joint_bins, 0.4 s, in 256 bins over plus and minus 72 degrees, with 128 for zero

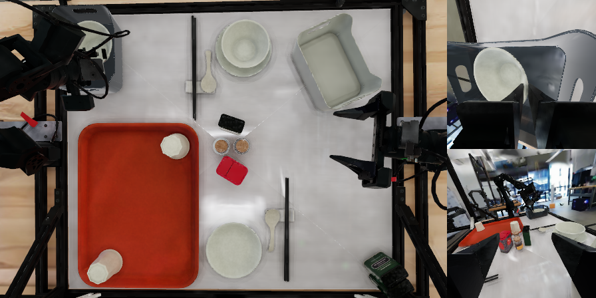R joints -3 6 1 1 6 9, 31 -215 173, 15 99 -6, 97 -16 -17, 79. L joints 47 73 39 -40 -15 50, 208 331 61, 36 1 -93, -93 0 -36, 5. Camera 6 -9 697, 0 3 -100, -1 -100 -3

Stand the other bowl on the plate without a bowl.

128 128 128 128 128 128 255 119 117 138 110 123 125 0
